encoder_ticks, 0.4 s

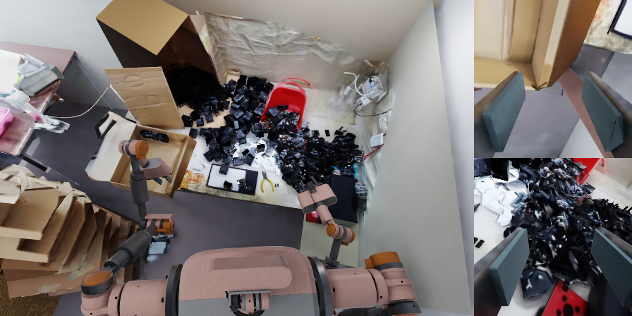R joints 78 -105 -74 -121 17 52 -52, 430 -317 138, 86 6 -51, 24 -93 29, 49. L joints -122 -97 91 -100 -16 137 -14, 463 341 157, -12 -26 -96, -1 -96 26, 44. Camera 36 16 1283, 42 -1 -91, -5 -100 -1
2936,851,1202,671,2241,2639,1454,49,663,948,3086,914,1871,3603,1885,44

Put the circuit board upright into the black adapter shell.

3178,881,1040,755,2080,2937,1384,48,631,996,3124,1037,1602,3515,2175,43
